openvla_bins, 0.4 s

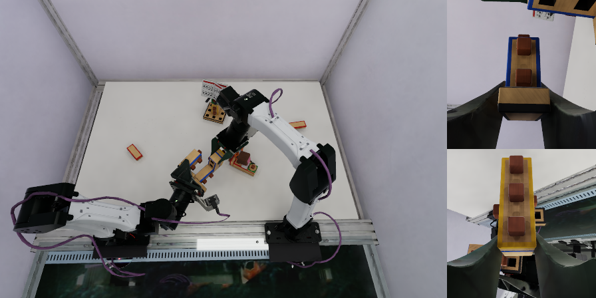R -19 26 811, -33 57 75, 70 68 -20, 31. L -115 51 777, 42 -81 42, -3 45 89, 31. Camera 928, 2 -48 -88

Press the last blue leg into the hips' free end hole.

129 129 127 129 128 127 0 138 140 125 131 124 139 0
